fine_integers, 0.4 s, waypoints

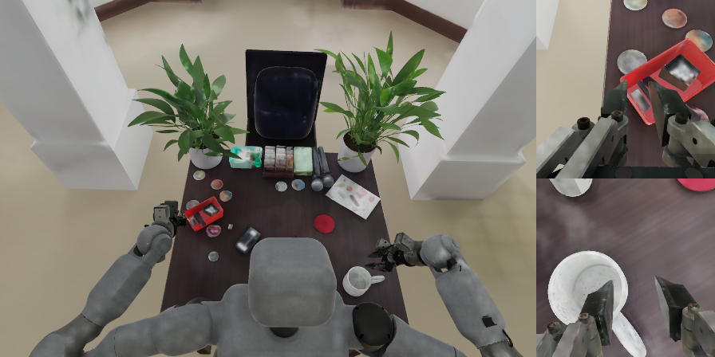R 271 -328 136, 20 42 -89, 91 -40 2, 37. L 428 376 170, 71 2 -70, 2 -100 0, 19. Camera -154 47 1286, 56 0 -83, 3 -100 2
27114,-32799,13585,-23702,-15510,-5920,3738,42796,37593,16992,-28887,-273,-12103,1882

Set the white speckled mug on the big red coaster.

26707,-31355,11955,-23361,-16239,-5237,3612,42651,37278,16925,-28940,-174,-12081,1929
